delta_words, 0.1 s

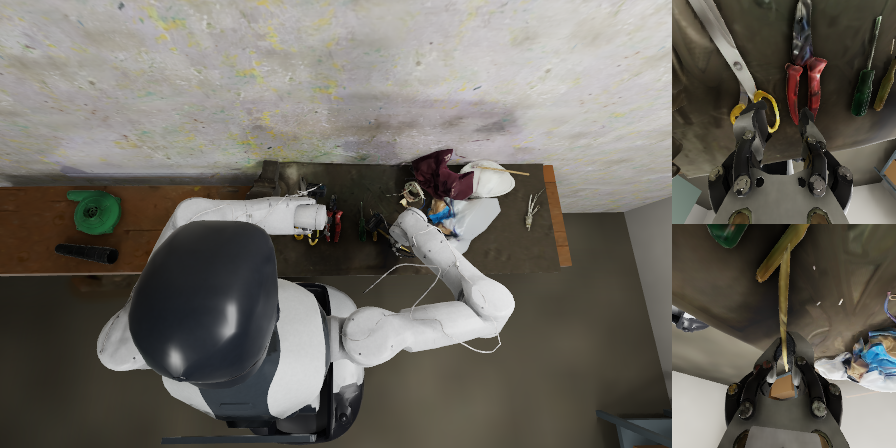R 224 1173 223, 1 100 0, 63 0 78, 6. L -57 1162 305, 11 97 21, 99 -8 -13, 40. Camera 1242, 0 97 24, 100 0 0

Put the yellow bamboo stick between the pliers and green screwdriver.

R left 32 up 5 away 23 cw 8 close 6 L left 26 up 24 near 7 tipaway 0 open 40
